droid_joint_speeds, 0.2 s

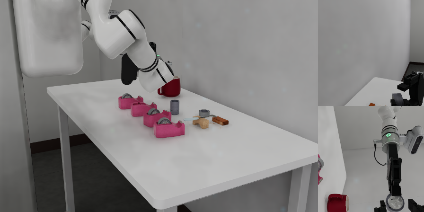R joints 24 94 35 64 9 53 -234, 354 12 244, 36 93 4, 3 -5 100, 47. L joints -15 -73 -38 -95 -12 -28 146, 354 52 251, 48 -86 -18, -87 -49 -1, 18. Camera -184 -1149 440, 42 86 -29, 90 -44 0

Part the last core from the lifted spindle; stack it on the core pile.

[0.07, 0.08, 0.01, 0.00, 0.01, -0.10, -0.01, 0.26, 0.00, 0.00, 0.00, 0.00, 0.00, 0.00, 0.00, 1.00]
